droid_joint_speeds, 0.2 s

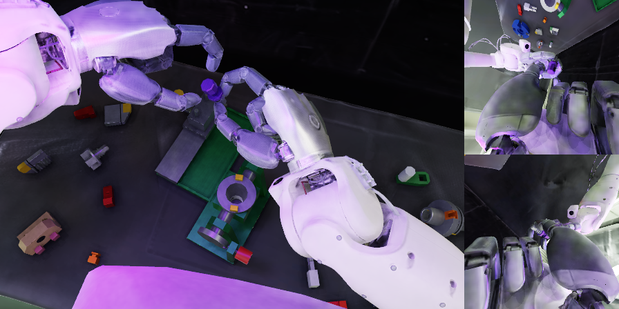R joints 70 -39 11 111 -81 -28 -25, 459 88 330, 22 93 -29, -97 18 -18, 8, tips -39 -85 194, -37 -99 194, -21 -75 99, -2 -79 92, 15 -87 82. L joints 60 -61 52 114 -84 36 -9, 449 109 379, 8 -56 -82, 95 -20 23, 35, tips -48 75 198, -46 120 199, -20 75 102, 0 77 96, 19 83 84. Camera 187 3 796, 38 9 -92, 24 -97 0

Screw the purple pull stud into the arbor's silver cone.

[0.00, 0.00, 0.00, 0.00, 0.00, 0.00, 0.00, 1.00, 0.000, 0.000, 0.000, 0.000, 0.000, 0.000, 0.000, 0.000, 0.000, 0.000, 0.000, 0.000, 0.000, 0.000, 0.000, -0.02, 0.01, -0.02, 0.01, -0.03, -0.03, -0.01, 0.61, 0.000, 0.000, 0.000, 0.000, 0.000, 0.000, 0.000, 0.000, 0.000, 0.000, 0.000, 0.000, 0.000, 0.000, 0.000]
